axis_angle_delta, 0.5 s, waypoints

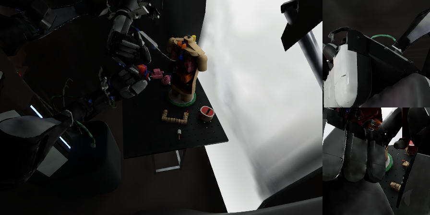R 393 -131 263, 82 -55 -13, -54 -83 11, 7, tips 52 94 71, 53 62 75, 28 80 14, 41 79 -2, 54 79 -14. L 386 -105 318, 12 -21 -97, -62 -78 9, 51, tips 38 -113 76, 38 -36 79, 23 -73 15, 37 -72 0, 52 -72 -12. Camera 352 -564 630, 14 64 -76, 97 -23 -2

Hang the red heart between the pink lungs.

right position: 0.0 0.0 0.0; rotation: -0.30 0.40 -0.87 0.1; gripper: 0.0; thumb: 0.0 0.0 0.0
left position: 0.0 -0.4 -1.4; rotation: -0.52 0.69 -0.50 0.4; gripper: 5.7; thumb: 0.0 0.0 0.0; index: 0.0 0.0 0.0; little: 0.0 0.0 0.0
